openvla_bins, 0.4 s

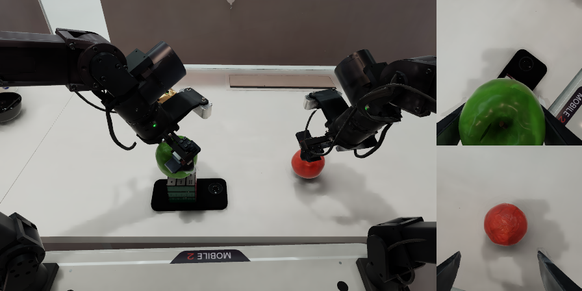R 219 14 590, -15 41 90, 95 -20 25, 87. L -79 17 550, 30 50 81, 63 54 -56, 80. Camera 512, 2 -73 -68

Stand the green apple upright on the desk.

128 128 128 128 128 128 255 130 143 137 128 128 128 193
